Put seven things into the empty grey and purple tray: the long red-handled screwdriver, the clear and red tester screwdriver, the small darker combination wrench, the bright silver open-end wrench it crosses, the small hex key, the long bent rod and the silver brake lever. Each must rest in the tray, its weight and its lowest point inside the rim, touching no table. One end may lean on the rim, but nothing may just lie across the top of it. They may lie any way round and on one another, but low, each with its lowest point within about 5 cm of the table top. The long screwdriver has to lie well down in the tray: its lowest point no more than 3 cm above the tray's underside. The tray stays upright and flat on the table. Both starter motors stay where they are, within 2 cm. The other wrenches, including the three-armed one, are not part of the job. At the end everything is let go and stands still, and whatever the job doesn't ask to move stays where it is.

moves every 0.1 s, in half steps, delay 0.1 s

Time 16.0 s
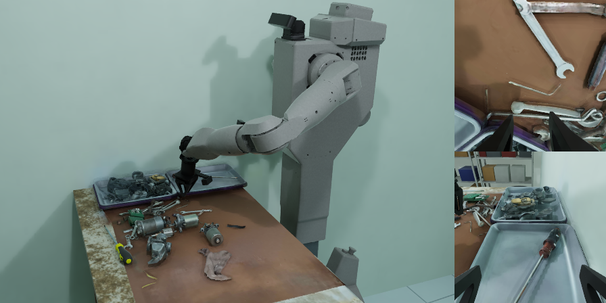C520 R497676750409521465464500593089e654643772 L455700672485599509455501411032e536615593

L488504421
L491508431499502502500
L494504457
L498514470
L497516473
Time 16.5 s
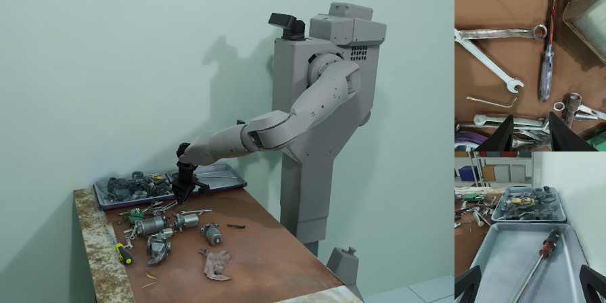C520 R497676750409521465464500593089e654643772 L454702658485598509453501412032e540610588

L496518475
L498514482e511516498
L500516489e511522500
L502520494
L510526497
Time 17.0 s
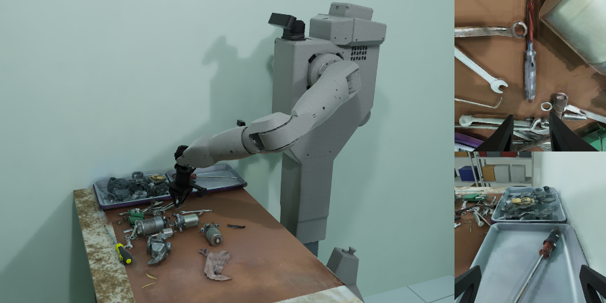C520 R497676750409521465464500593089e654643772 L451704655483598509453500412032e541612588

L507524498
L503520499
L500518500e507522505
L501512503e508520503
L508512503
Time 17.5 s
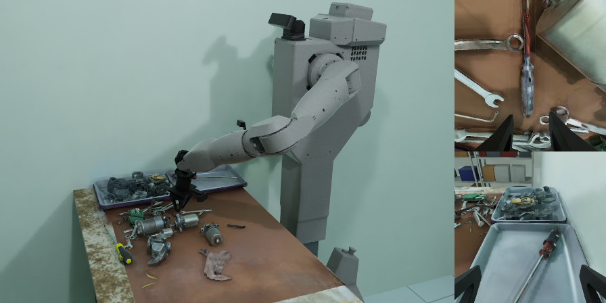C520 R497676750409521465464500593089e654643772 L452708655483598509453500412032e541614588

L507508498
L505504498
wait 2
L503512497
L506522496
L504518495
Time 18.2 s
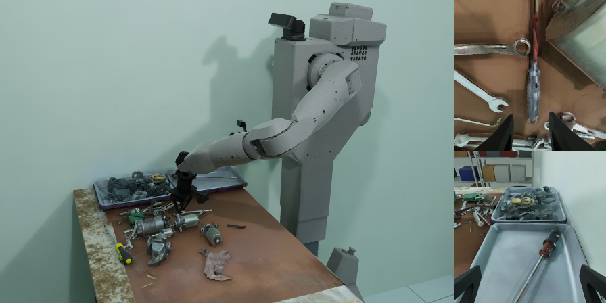C520 R497676750409521465464500593089e654643772 L453710655485598509453501412032e542617589

L501518496
L500518500e509524505
L500518500e509528505
L508522503
L508518501
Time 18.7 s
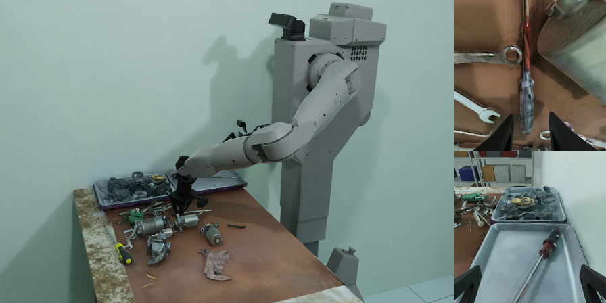C520 R497676750409521465464500593089e654643772 L453714654484598509453501412032e543620589

L501512498
L498510499
L499510502
L501510503
L502508501
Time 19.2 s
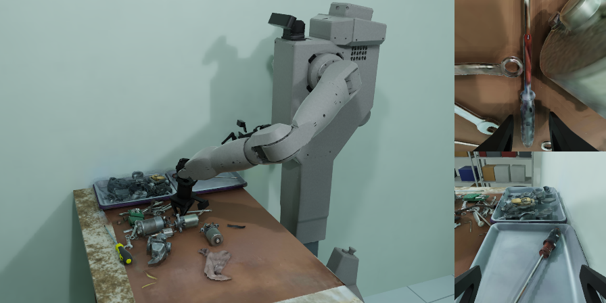C520 R497676750409521465464500593089e654643772 L453716654485598509453501412032e543621590

L500504500
hold
Le504510501
Le504510501
L504506501500500500494
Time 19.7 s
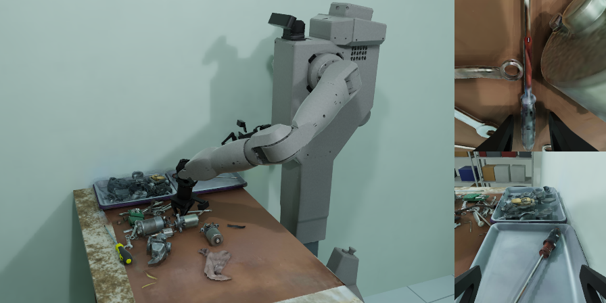C520 R497676750409521465464500593089e654643772 L453716654484598509453500412032e543621590

L500500500500500500494
L501500498498500499488
L503500499500500500488
L502500501500500500488
L502500501500500500491
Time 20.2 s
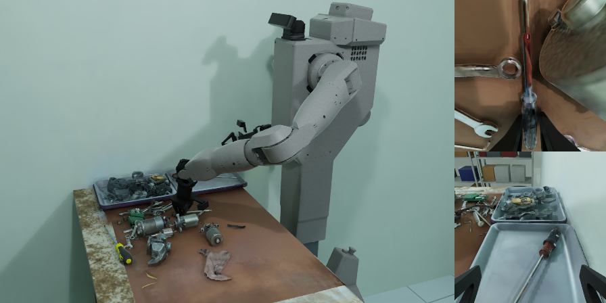C520 R497676750409521465464500593089e654643772 L453716654483598508453499412012e544622590

L501500503500500500493
L501500503500500500494
L502502501500500500495
L500500500500500500495
L500486500500500500504
L500472500
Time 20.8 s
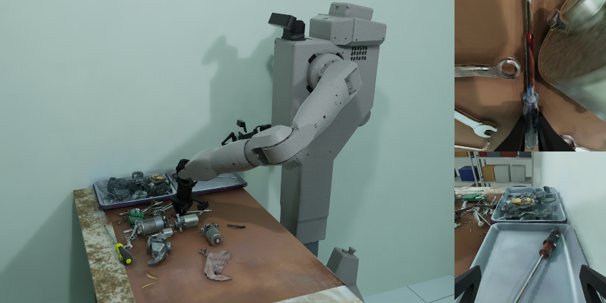C520 R497676750409521465464500593089e654643772 L453716654484598509453500412011e543621590

L499448502
L491428497
L486426521
L488436547
L500460553
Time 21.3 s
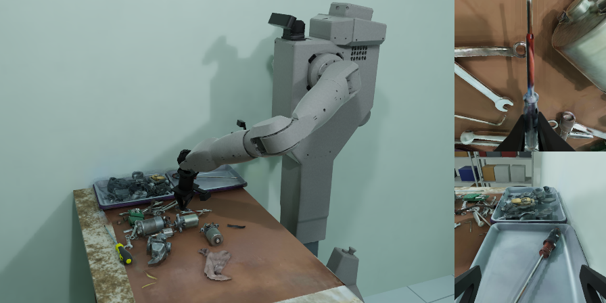C520 R497676750409521465464500593089e654643772 L453703657483598507455499411011e541614589

L511482570502498501500
L513494570500492500500
L514500575500492500500
L512498581500490500500
L509494582502488501500e480536538
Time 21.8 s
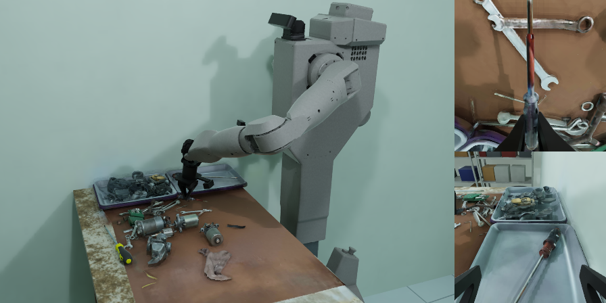C520 R497676750409521465464500593089e654643772 L458703674485599506461499408011e536616594

L508494579502488501500e482540538
L515502577500488500500
L519504579500486500500
L516500580502486501500
L512496581500486500500e484544550
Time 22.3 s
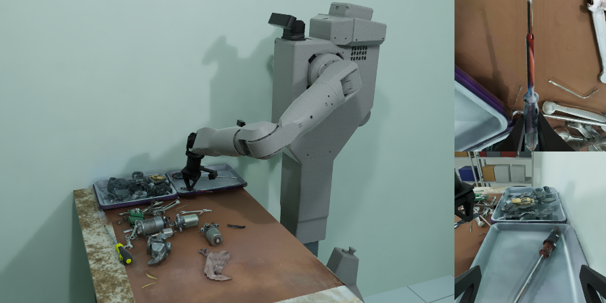C520 R497676750409521465464500593089e654643772 L461702692484599505474500404011e531624604

L511498576499486502500e489552554
L515502582502486501500
L520506580501486498500
L515500577500486500500e491548561
L509496575499486502500e497552563
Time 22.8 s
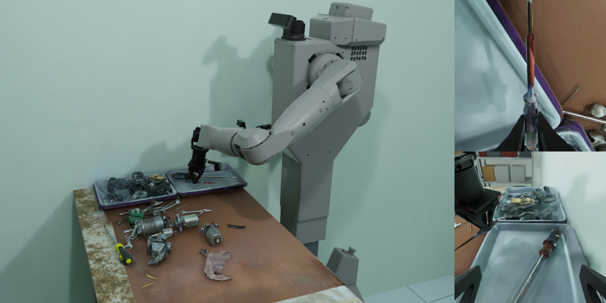C520 R497676750409521465464500593089e654643772 L464702710483599501487499401011e527634617

L514504579502486501500
L519508579500488500500
L514502575500490500500
L508514567499494502500e498532559
L507526551499496502500e505534551
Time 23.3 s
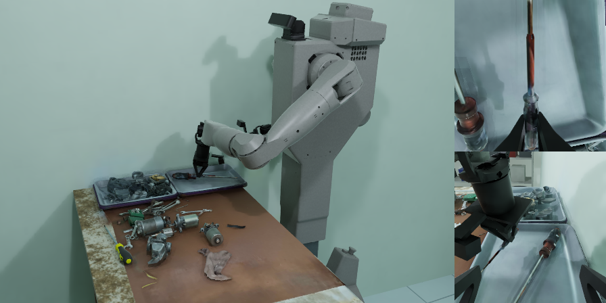C520 R497676750409521465464500593089e654643772 L467703729482598501497500400011e526642631

L509534539
L505526527
L499512515
L494510506
L493514502e512516508
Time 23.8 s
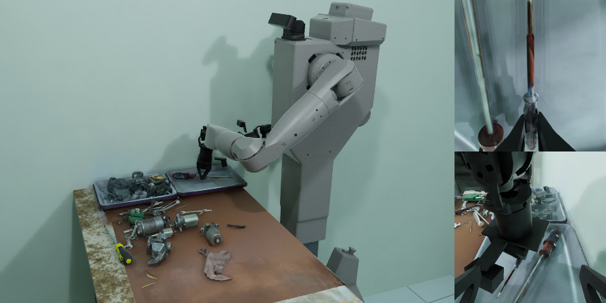C520 R497676750409521465464500593089e654643772 L469710735484599501498500400011e527648638

L492516497e514520509
L500518500
L502516501
L498514499
L496512501
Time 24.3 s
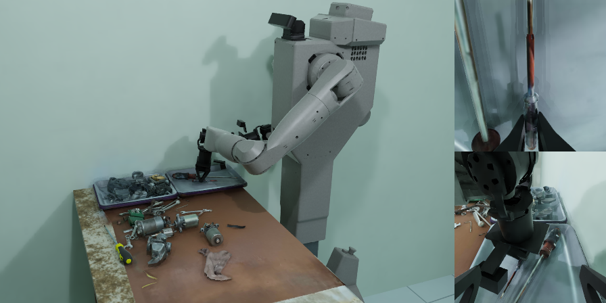C520 R497676750409521465464500593089e654643772 L468713735483598501499500400011e529650639

L496508499
L496504499e509512505
L496500501e507510505
hold
hold
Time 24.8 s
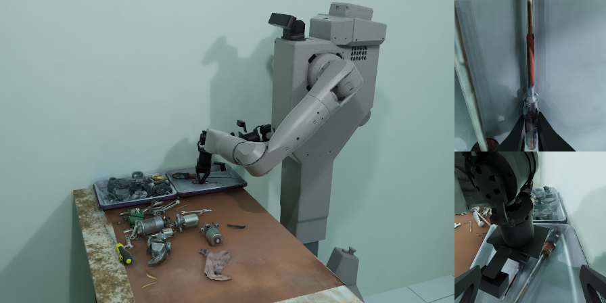C520 R497676750409521465464500593089e654643772 L468715735483598501499500400011e530652640

L494496498
L497498497
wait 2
L500488500500498500520
L500476500500498500520
L499460496500500500513
L496442494
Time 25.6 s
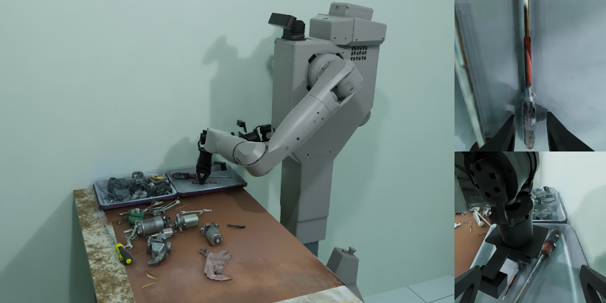C520 R497676750409521465464500593089e654643772 L470712735484599499499499400029e530652639

L495444466502492501500
L494458439503482499500
L498478440503484497500
L500494434503480497500e509480446
L501498430503474497500e513480441
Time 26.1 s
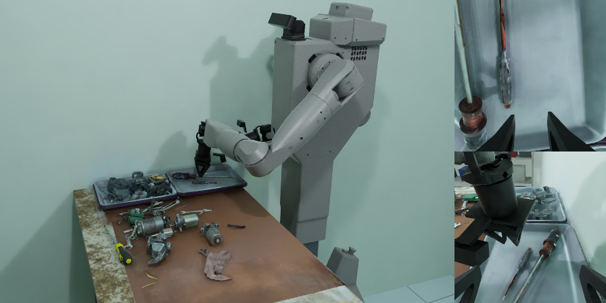C520 R497676750409521465464500593089e654643772 L468703724485599500511502401029e531649630

L501494443503478497500
L496496435503474497500
L500498428504468495500
L502498452503478497500e510484461
L507506450502478494500e510482459
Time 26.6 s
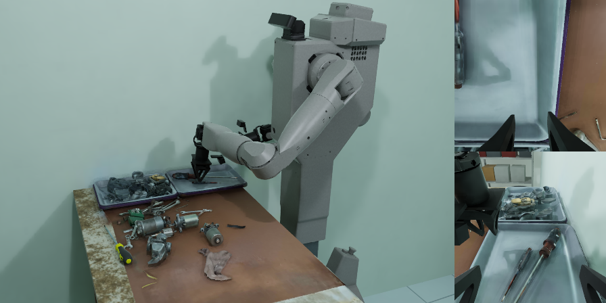C520 R497676750409521465464500593089e654643772 L468702709488599500534504406029e535646620

L506504441502470494500
L496492428504464495500
L497498418502462494500
L505504421502462494500e528484451
L510508425503464492500e526482452
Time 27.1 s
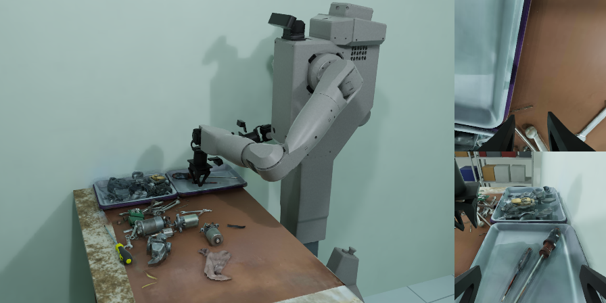C520 R497676750409521465464500593089e654643772 L468701694492600500560505420029e541644610

L506502424502466494500
L500498422501464496500
L499496451501476496500
L503502450499480496500e513480471
L506502443501474496500e517476464
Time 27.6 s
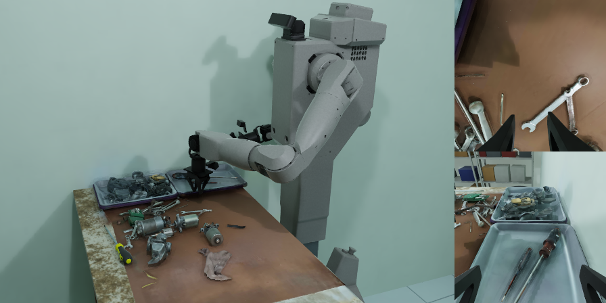C520 R497676750409521465464500593089e654643772 L469701679497600500578502438029e547641601

L504500446501478496500
L495500430499480497500
L494504432499480497500
L500508441501480498500
L502506465500488500500e510482478
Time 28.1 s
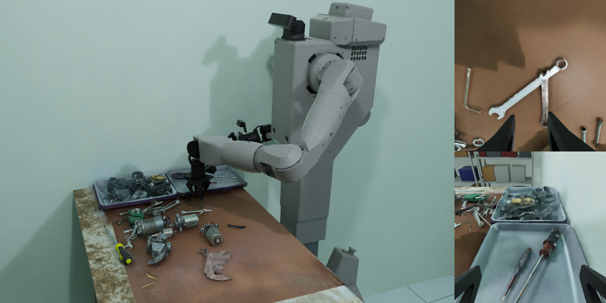C520 R497676750409521465464500593089e654643772 L470702665500600500588500452029e551638595

L501514473e506482483
L504520476
L495514477
L498510482
L500514489
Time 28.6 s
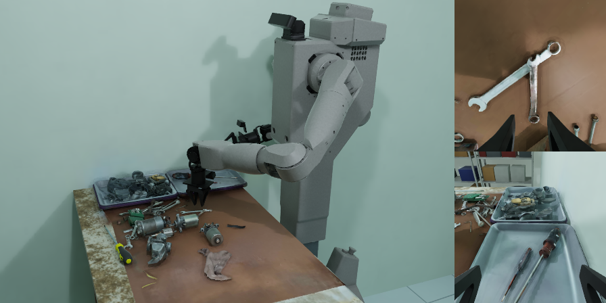C520 R497676750409521465464500593089e654643772 L470706659500600499589500455029e554637592

L499514497
L500516500
L500516500
L499516502
L499516502
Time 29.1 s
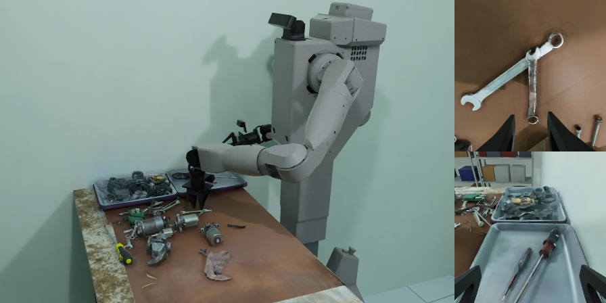C520 R497676750409521465464500593089e654643772 L470709658499600500590501456029e554637592

L501512503e496496501
L502506501e494494498
hold
L494496498
L494494500
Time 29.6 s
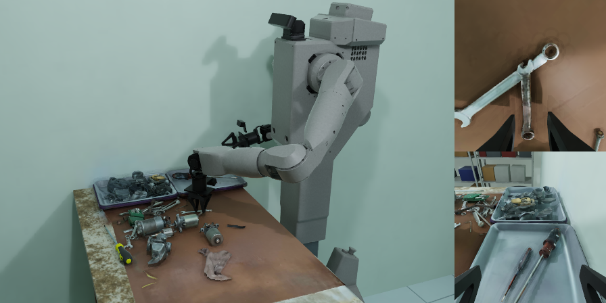C520 R497676750409521465464500593089e654643772 L472712659501600500589499455029e554637592

L496496499
L498498499
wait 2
L499508502
L499516502500496500500
L500516500
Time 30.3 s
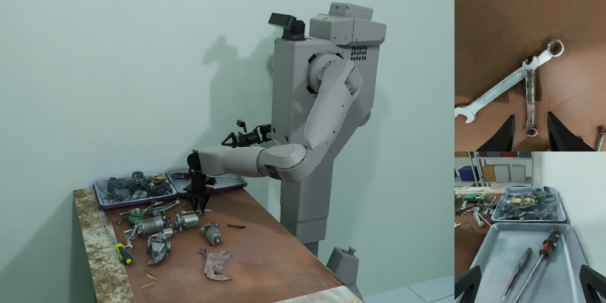C520 R497676750409521465464500593089e654643772 L470712659499600500589500455029e554637593

L502516501
L503518503
L506518502
L504516501
L504514501
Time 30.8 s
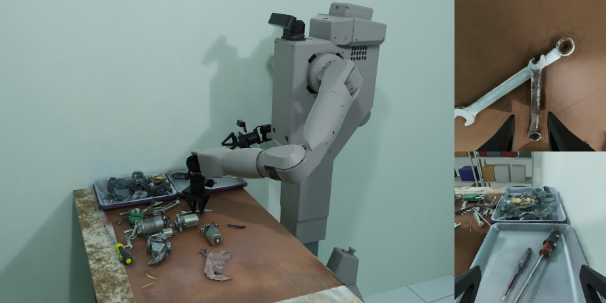C520 R497676750409521465464500593089e654643772 L470714659499600500590501457029e554638593

L502514501
L504514501
L504514501
L506514500
L506510500
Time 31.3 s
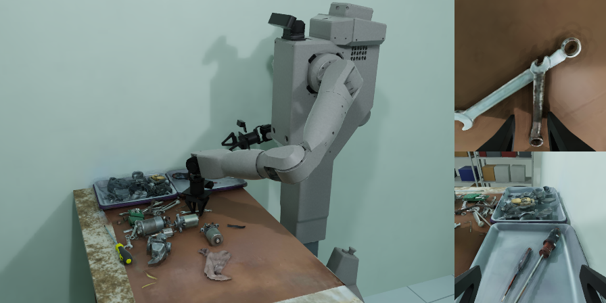C520 R497676750409521465464500593089e654643772 L469716659499600500590501457029e554639594

L506508502
L504506501
L504506499
L504506501
L502504501
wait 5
L502500501500500500495
L502500501500500500495
